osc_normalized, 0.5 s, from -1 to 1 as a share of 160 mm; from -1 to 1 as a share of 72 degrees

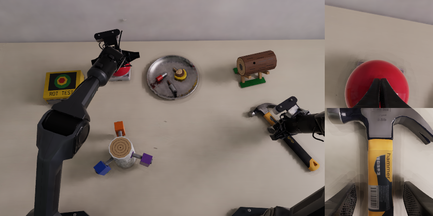R 330 -409 15, 32 21 -92, 53 -85 -1, 51. L 577 162 90, 59 9 -81, 17 -98 2, 0. Camera 1 1 876, 43 0 -90, -2 -100 0

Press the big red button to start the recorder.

[-0.005, 0.004, -0.003, 0.004, 0.001, -0.001, -0.04, 0.005, 0.003, -0.005, 0.005, 0.000, -0.005, 1.00]
